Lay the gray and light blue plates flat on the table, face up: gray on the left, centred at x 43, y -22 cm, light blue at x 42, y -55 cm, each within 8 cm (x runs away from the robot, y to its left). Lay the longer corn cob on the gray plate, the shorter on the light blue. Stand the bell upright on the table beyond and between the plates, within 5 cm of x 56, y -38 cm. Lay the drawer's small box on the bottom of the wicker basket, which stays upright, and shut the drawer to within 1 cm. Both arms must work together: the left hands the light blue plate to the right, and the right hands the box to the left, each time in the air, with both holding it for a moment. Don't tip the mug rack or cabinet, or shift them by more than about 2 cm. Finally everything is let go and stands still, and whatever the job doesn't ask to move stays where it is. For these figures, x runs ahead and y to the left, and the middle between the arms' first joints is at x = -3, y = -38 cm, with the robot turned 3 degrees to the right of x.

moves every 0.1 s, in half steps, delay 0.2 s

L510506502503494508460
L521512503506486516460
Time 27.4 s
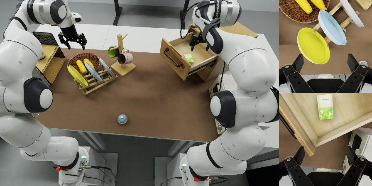C557 R588660425499600502600501503088e586614307 L403665432501600496599498490088e393615318

L535522504510478526460
L546528505515472535463
L553532504518468538479
L552532501519466541487
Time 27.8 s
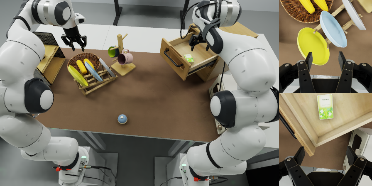C557 R588660425499600502600501503088e586614307 L405667433495600498600505497052e395615318

L550532500519466541500
L547530503521466542500
L547532507521466542500
L546532509521466542500
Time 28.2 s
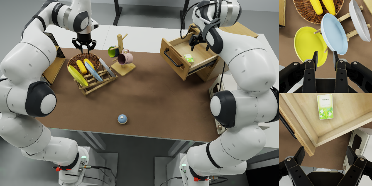C557 R588660425499600502600501503088e586614307 L414671433474597503596525514034e398615318

L546532509519464541500
L546530509517464540500
L549526513517462540500
L550522515519462541500
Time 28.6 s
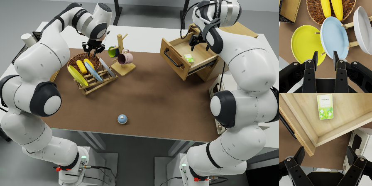C557 R588660425499600502600501503088e586614307 L421677433454589506585542532034e403617322

L554522517519462541500
L556522518519464541500
L557524520519464541500
L558526521520464539500
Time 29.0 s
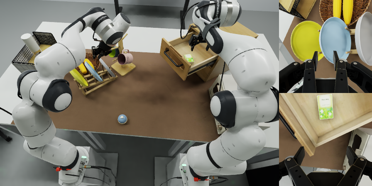C557 R588660425499600502600501503088e586614307 L428681433436577503568554550034e411623330

L558540528518464538500
L556552531517466536500
L545548531514472528500
L534548532512480518500
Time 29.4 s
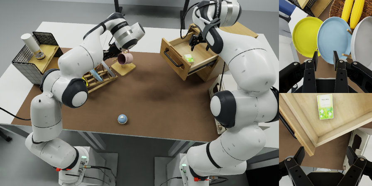C557 R588660425499600502600501503088e586614307 L436686434422563497547561564034e422635341

L521542531509486508500
L512532527507492503500
L507522523506494501500
L505514518505496502500
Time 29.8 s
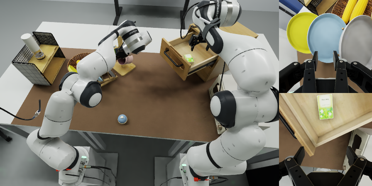C557 R588660425499600502600501503088e586614307 L441696437417555492535563569034e431649349

L507510514505496502500
L506510511505498502500
L507510510
L507510510
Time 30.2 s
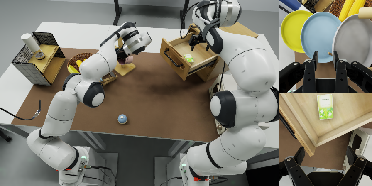C557 R588660425499600502600501503088e586614307 L441700439417556491534562570034e433653351

L508512512
L506508511
L505502509
L505498509
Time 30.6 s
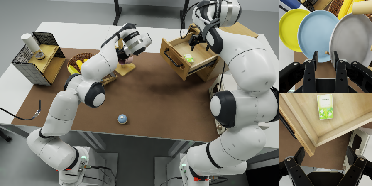C557 R588660425499600502600501503088e586614307 L442702440417555491534563570034e433655352

L505494509
L503494508
L503494508
L502496505
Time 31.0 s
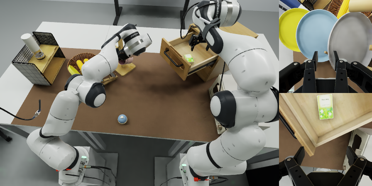C557 R588660425499600502600501503088e586614307 L442703440417555491534562570034e434656352

L502498505
hold
hold
hold
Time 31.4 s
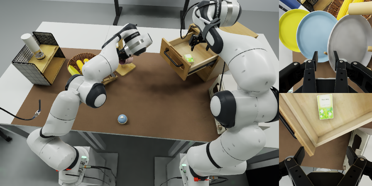C557 R588660425499600502600501503088e586614307 L442702441417555492533561572034e434657352

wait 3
L485512500
L469524502
L458534501
L449538497
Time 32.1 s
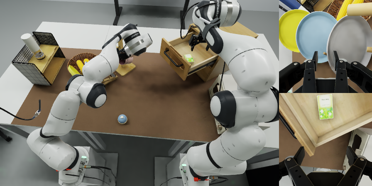C557 R588660425499600502600501503088e586614307 L442703441417555492533561572034e434657352

R485502485500502500500 L458524492
R470504469502504501500 L471510485
R449504447503508499500 L486498483
R435504430504510500500 L493494482
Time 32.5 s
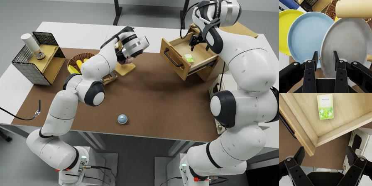C557 R587660424499600501600501503088e586614307 L437709444416554492532561572034e431656353

R448500440504510500500 L496496483
R447502435507510499500 L496498483
R445506432506512501500 L496502483
R452508440506512501500 L495508482
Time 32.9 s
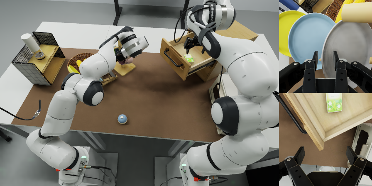C557 R579660418500600501600500501088e584612300 L436708443416554493532561572034e430654353

R444510434506512501500 L495512487495498498466
R441510430506512501500 L495514491496498500466
R449508438506512501500 L499512497497498501467
R443512436508512501500 L502508501498500499482
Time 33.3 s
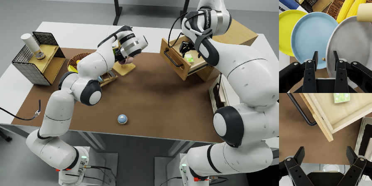C557 R572661410501600502600499497088e583610291 L435707441417555492533561572026e429650351

R437516435508512501500
R446516444507512503500
R441520441505512502500
R439524440505512502500
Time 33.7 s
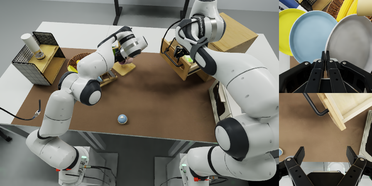C557 R563662402502600504600498493088e582609283 L435708441417555492534561572005e429650351

R446522450505512502500
R442526448508512501500 L498476499
R436528446508514501500 L495452498
R446526454508512501500 L495444498
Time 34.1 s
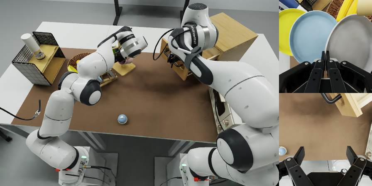C557 R554665395502600505599498489088e581609276 L435708441417555492534561572004e429650351

R446526454506512501500 L491418492
R449526458505512502500 L489402491
R446528459505512502500 L490388489
R459522469505510502500 L491408492
